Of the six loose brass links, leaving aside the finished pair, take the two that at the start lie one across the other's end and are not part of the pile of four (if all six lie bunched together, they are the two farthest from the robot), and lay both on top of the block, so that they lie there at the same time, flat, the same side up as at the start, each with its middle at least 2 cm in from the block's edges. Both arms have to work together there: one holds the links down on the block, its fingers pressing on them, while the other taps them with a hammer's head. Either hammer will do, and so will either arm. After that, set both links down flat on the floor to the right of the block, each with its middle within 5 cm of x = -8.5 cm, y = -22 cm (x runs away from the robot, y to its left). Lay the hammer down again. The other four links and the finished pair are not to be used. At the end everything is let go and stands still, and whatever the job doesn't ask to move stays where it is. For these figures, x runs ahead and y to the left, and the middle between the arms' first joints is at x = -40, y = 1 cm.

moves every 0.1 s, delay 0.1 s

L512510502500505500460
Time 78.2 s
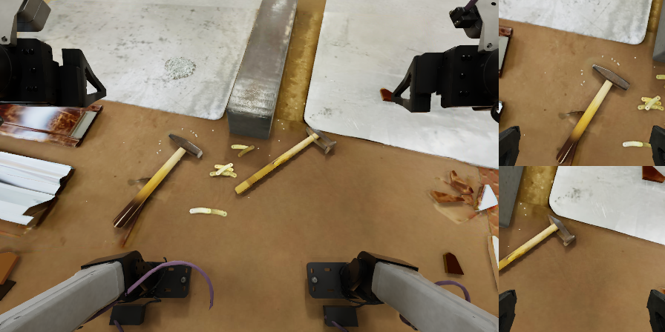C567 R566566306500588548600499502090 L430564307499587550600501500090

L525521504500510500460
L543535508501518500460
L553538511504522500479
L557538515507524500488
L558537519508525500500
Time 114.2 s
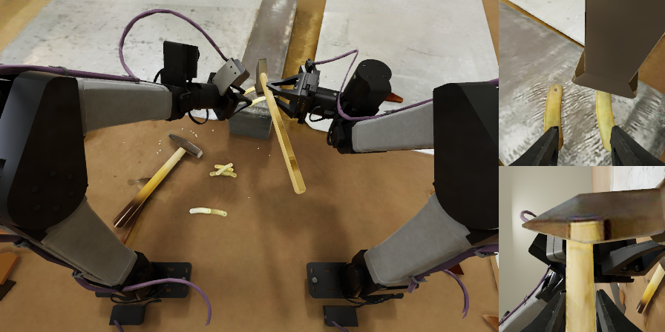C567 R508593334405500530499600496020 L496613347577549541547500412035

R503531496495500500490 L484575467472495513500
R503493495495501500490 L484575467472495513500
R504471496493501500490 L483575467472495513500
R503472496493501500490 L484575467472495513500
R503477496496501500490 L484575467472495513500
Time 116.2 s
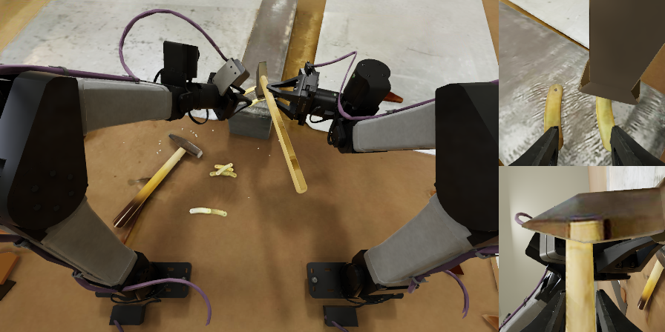C567 R508593334404502529499600491020 L496613347577549541547500412035

R501496499 L484574467472495513500
R500496498 L484575467472495513500
R500498498 L484575467472495513500
L484574467472495513500
R500502499 L484575467472495513500
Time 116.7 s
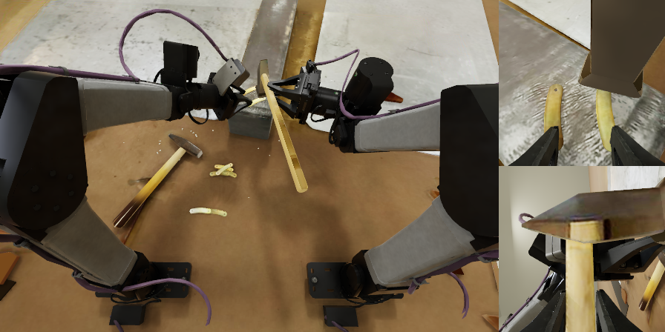C567 R508591334405502530499600491020 L496613347577549541547500412035

R500502499 L484575467472495513500
R500502499 L483575467472495513500
R500502499 L483575467472495513500
R500502499 L484575467472495513500
L484574467472495513500
L484575467472495513500
L483575467472495513500
L484575467472495513500
L484575467472495513500
L484575467472495513500
L484575467472495513500
L484575467472495513500
L484575467472495513500
R503500500 L493536485487498506500
R507500500 L502497503501500500500
R514500499 L502492503502500499500
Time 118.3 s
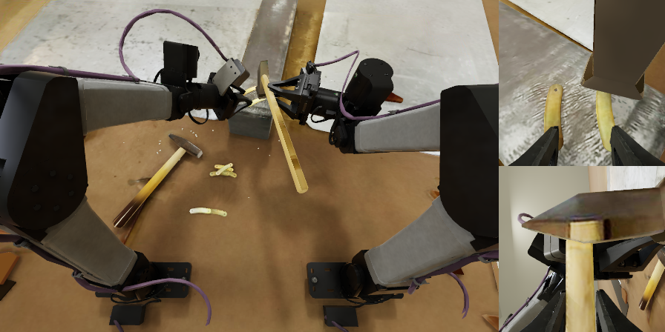C567 R509592333405502530499600491020 L496613347577549541547501412035

R519499497 L501488503503500499500
R520500491501500497490 L501485502503499499500
R520500487502500494490 L501481502504499499500
R518502481503501488490 L502479502503499501500
R517506479503502485490 L503480501501498503500
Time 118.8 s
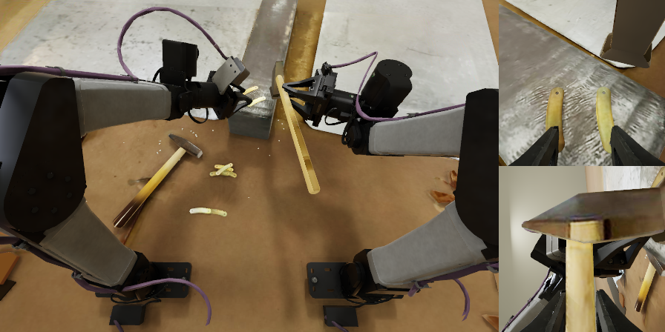C567 R518592333407504535502600492020 L496611347577549542547501412035

R513516475502505478490 L505485500497497507500
R509526474500507472490 L507489498494497511500
R503533472499510464490 L509494494490497516500
R500536471498512459490 L509499491488497520500
R497538470497512453490 L507506489486497524500
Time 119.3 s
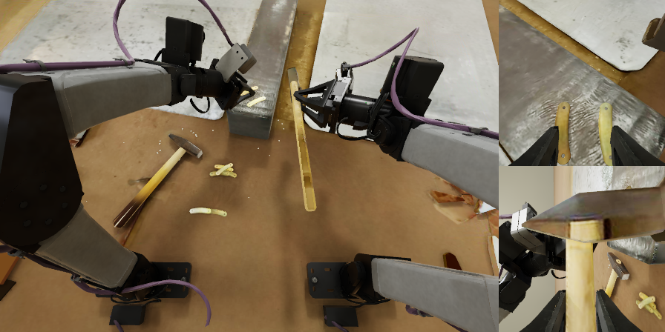C567 R523592326417528549532595499020 L499605349570557542550502413035

R499539470495513450490 L504514487484497526500
R505541473492515447490 L501523487483498526500
R511542475490517446490 L498533486482498525500
R517543477489518446490 L495537485483499522500
R521538482490518447490 L494533486486500519500
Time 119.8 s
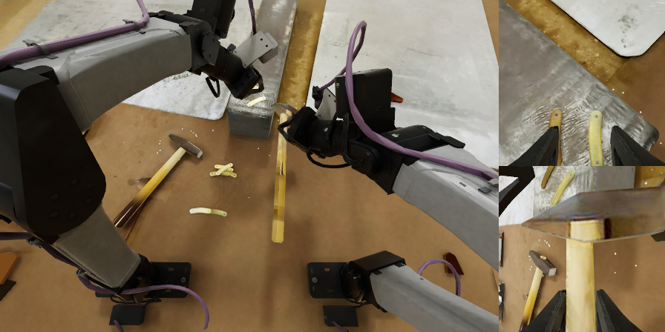C567 R517605313454571553580559489020 L503603348553577535551504414035

R523539488492517453490 L495526488490500513500
R523543490492516457490 L496521491493501509500
R522543491494514465490 L498518493494501506500
R518540493495512471490 L499515495496501505500
R514532498498509479490 L501516496496501504500
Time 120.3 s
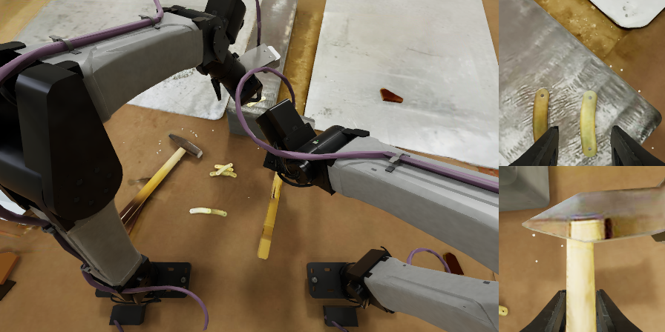C567 R520624306503589545596510473020 L501608345544585529551502414035

R511529501500506485490 L501517497496501504500
R508522503501504490490 L502518497496501504500
R507520502501502492490 L502520497496501504500
R508518497500501492490 L502518497496501504500
R509516495499500491490 L502516497496502503500
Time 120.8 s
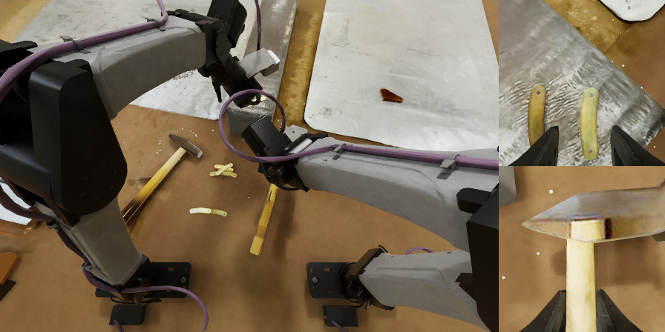C567 R520634307514589544594502466020 L501611345543586527551501414035

R510514494498499491490 L502514496496502503500
R510514494498499492490 L503512496497502503500
R511514493498500491490 L503510497497502503500
R512515493497500491490 L503509497497501502500
R510514494497499492490 L503510497498501502500
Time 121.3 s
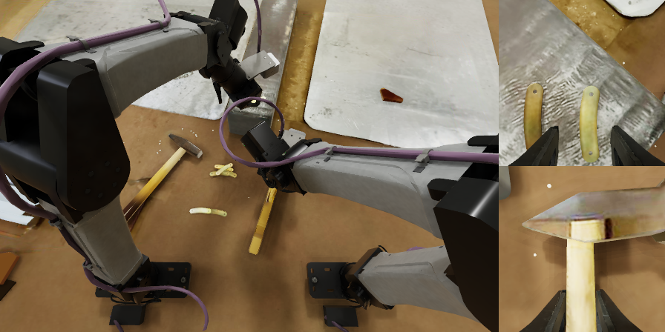C567 R520637307514588545594503466020 L501612345542587526551501414035

R508512495498499493490 L502511496497501502500
R509510494498499492490 L502510496498501502500
R510509494497499492490 L501508497
R510509492497499492490 L500504498
R511509491496499491490 L500504498
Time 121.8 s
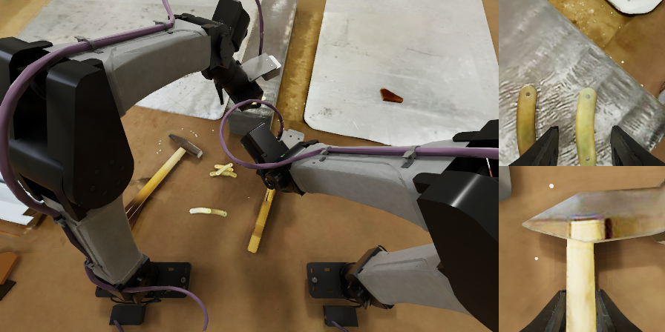C567 R519638308513587547594504466020 L501614345541588525551500414035

R511509491496499491490 L500504499
R511509491496499491490 L500503498
R511508491496499492490 L500503499
R509507492496499494490 L500503498
R509506492496500495490 L500503498
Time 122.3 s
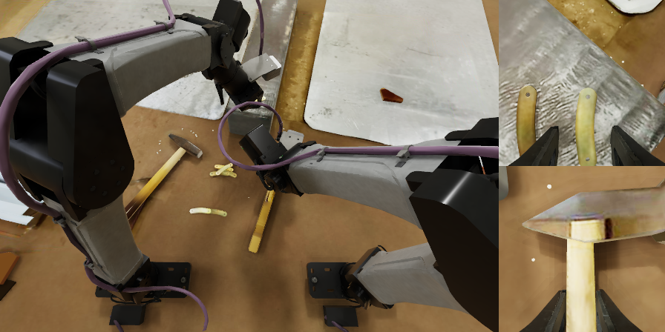C567 R520639308515587547594502466020 L501614345541588525550501414036

R508506493496500495490 L500503499
R508506493496500495536 L500503499499500501464
R508505493496500496536 L500503499499500501464
R506504494497500497528 L499504497498500501485
L499504497498500500489
L499503497498500500489
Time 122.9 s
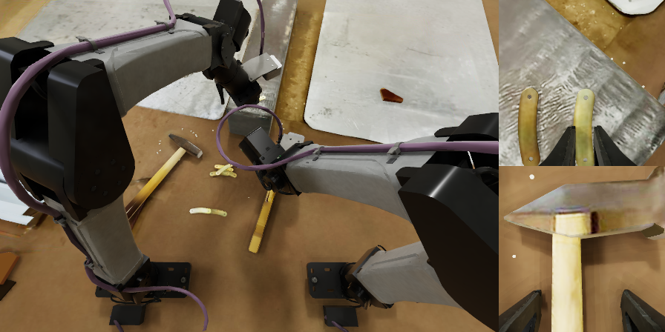C567 R522640307520587545594496466054 L502614345541588525550502414012

L499503497498500500489
L499503497
L499503497
L499503497
R499492500501499502500 L500485501502500498490
R498484502502499502500 L502467504506500496490
R498473502503500503500 L502461504508500495490
R497464505504500504500 L503455504510500494490
R503456506503501504500 L509449502512500493490
R508451507503502504500 L515443499514500492490
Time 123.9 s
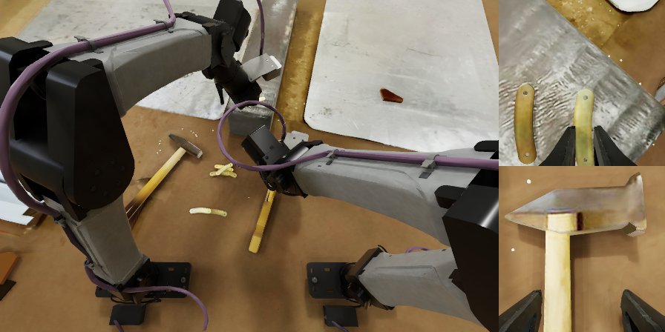C567 R523635305520587545594495467054 L501613344541588524550500413012

R521448504502503503500 L526440494515501491490
R531448500500503503500 L533442490515500491490
R544452496498504503500 L542449487514499491490
R552456495497504503500 L548454485513498491490
R560462493496504503500 L556463482512497490490
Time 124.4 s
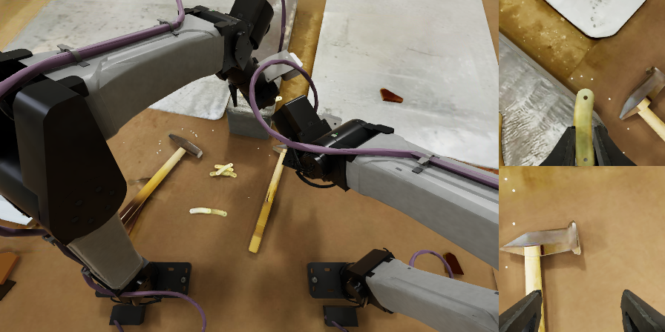C567 R537617304522587543592497460054 L513605336545586526546503411012

R564465493496503503500 L561469481511495490490
R565466494496502504500 L564478481509494489490
R565465496497500504500 L566484484508492489490
R563465498498498505500 L562500488505491490490
R563464500499497505500 L559513492503490492490
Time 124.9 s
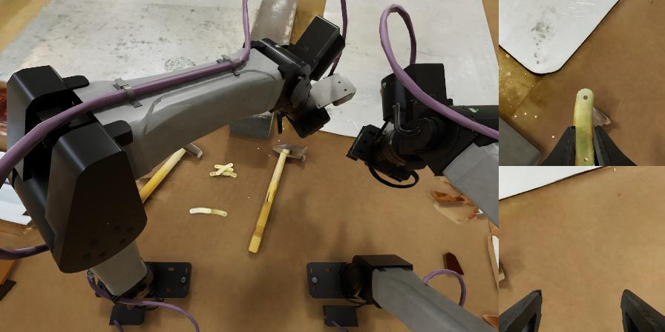C567 R569606299526591532583495445054 L537607321548584525543503410012

R557466502500496505500 L553519498503489493490
R553470504500495504500 L549518502504489493490
R543475505501495503500 L543513507505490493490
R537476506502495503500 L538509510505491492490
R527478508504495502500 L530503515506493492490
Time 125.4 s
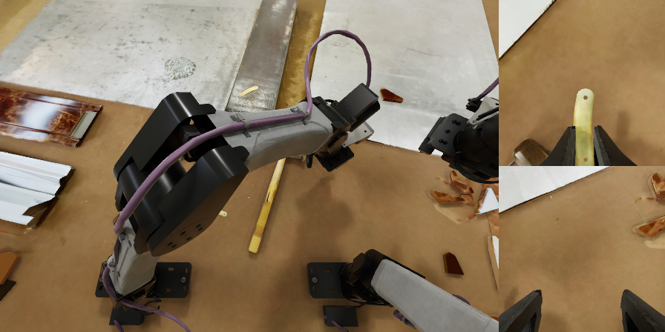C567 R594597296524594524580496440054 L553629311541589521548499412012

R522480509505496501500 L525500517506494493490
R512485510505496500500 L521493519506495493490
R506488511505497500500 L519489519506496492490
R502489512506497500500 L516484518507496492490
R503488512506498500500 L516481517507497491490
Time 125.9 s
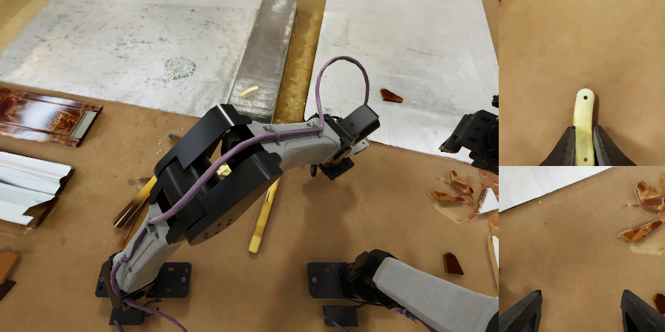C567 R600594295521595523581496441054 L556640310537591520551499414012

R503488513506499499500 L515481516507497492490
R504488513507499499500 L513484516507497492490
R504490511506500499500 L511487514506497493490
R503494508504500499500 L509490513506497494490
R503495506503500499500 L507494512505497495490
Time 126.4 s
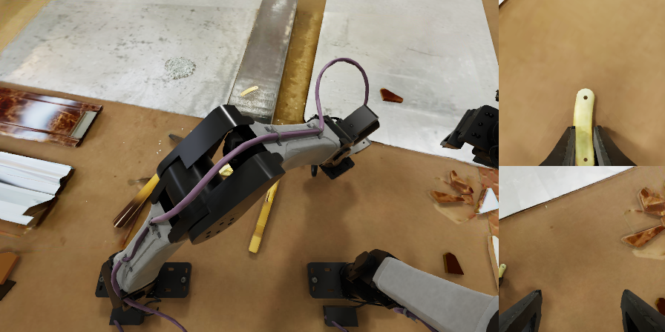C567 R600592297520594526582498443054 L557640311538590521551499414012

R503498504 L505497511504497497490
R502499502 L503500509504497498490
L501503508503497499490
L500503508503497499490
L500503507502497499490
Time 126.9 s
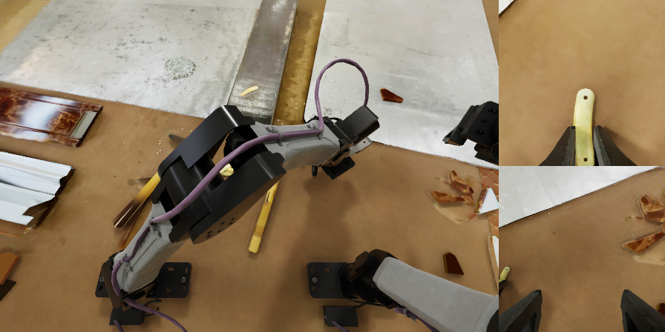C567 R601591298521594528582499443054 L558640312539589523551499414012

L499503506502497499490
L499503506502497500490
L499503506502497500490
L498503506502497500490
L498502506502497500490
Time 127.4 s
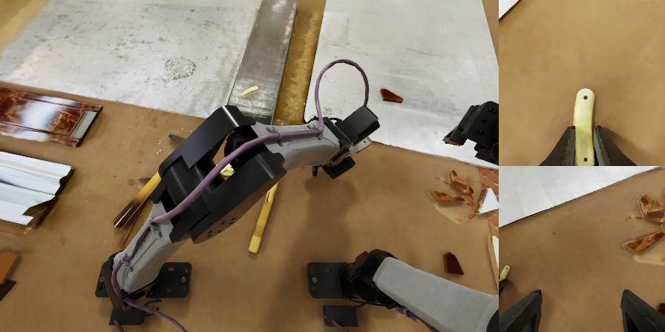C567 R601591298521594528582499443054 L558640312540589523552499414012

L498502504
L498502502
L498502501
L498502501
L498502500
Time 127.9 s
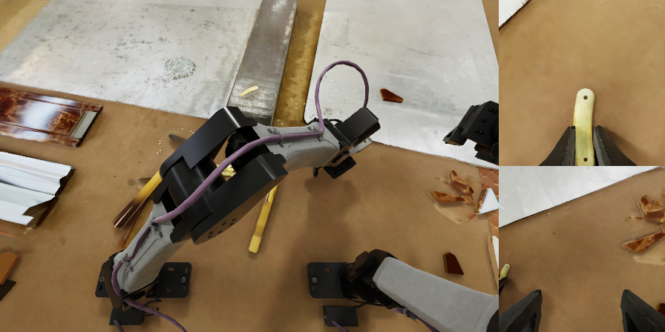C567 R601591298521594528582499443054 L559641313540588526553500415012

L501495502501500499514
L505488504502500497513
L507474505503500494510
L509459506505500492500
L508447507506501490500
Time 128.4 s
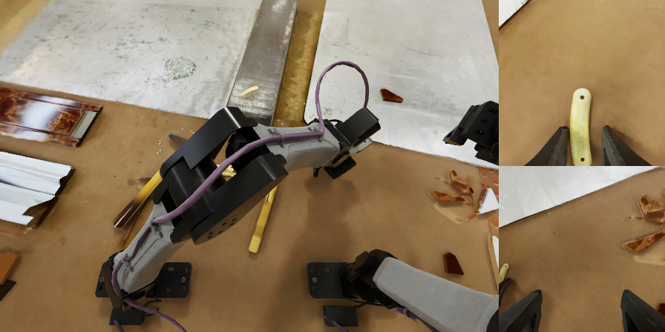C567 R601591298521594528582499443054 L559641312540588526553501415023

L507435507507501488500
L503421510508501487500
L502407515510502484500
L494398522511502483516
L486396525512503484516
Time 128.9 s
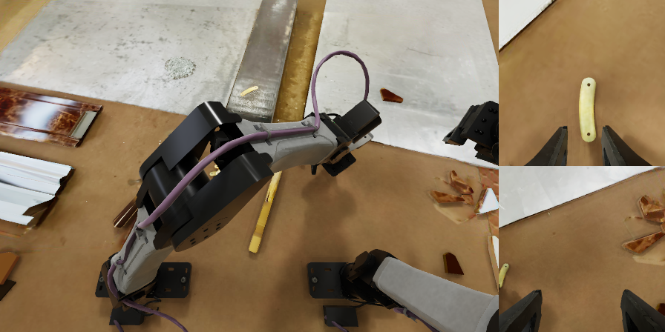C567 R601591298521594528582499443054 L555632313541587528554501416027

L476403529511505487509
L468409531511506489500
L459422534510507492500
L452430536509507494500
L448440537508507495500
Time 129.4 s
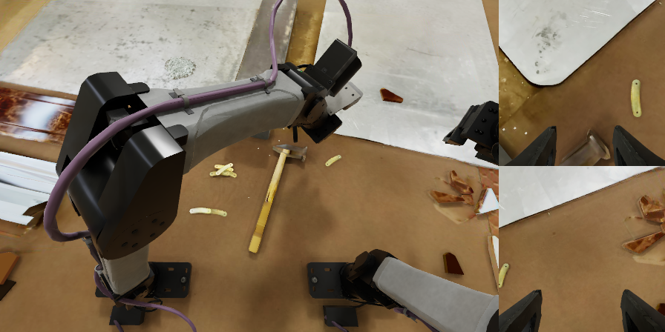C567 R601591298521594528582499443054 L540612327544582535556505417039

L447445537507507496500
L448450538507508496500
L450451540507508496500
L456456539507508495500
L460465537506507495500
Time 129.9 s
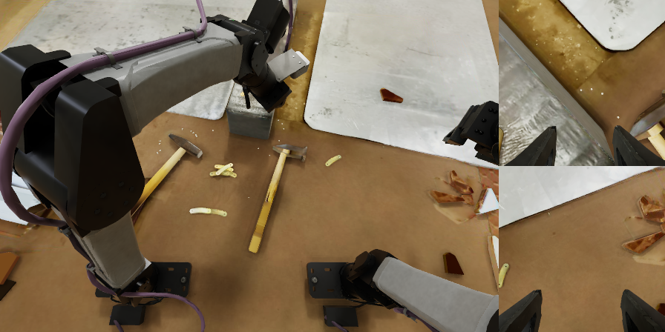C567 R601591298521594528582499443054 L513607344539585534558506418039

L470479529504508496500
L477487523503508497500
L487486517503508496500
L494480515505507495500
L502476512506507494500
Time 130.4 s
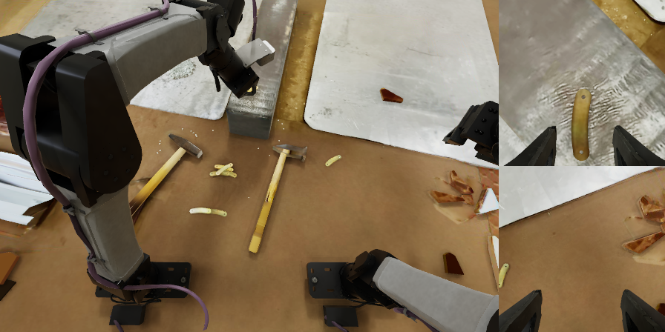C567 R601591298521594528582499443054 L497611354536588530557504418039

L507476510506506493500
L510475509506505493500
L510475509507505493500
L509474509507504493500
L509477509507504494500
